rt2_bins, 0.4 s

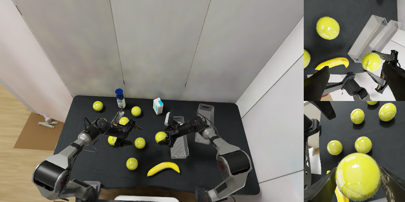R 268 -60 164, -8 73 -68, 94 -18 -29, 64. L 261 81 198, 14 -67 -72, 60 -52 60, 92. Camera -91 0 1060, 55 0 -83, 4 -100 2

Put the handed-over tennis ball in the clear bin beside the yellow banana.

0 122 97 120 94 122 147 131 98 138 111 154 145 125 21
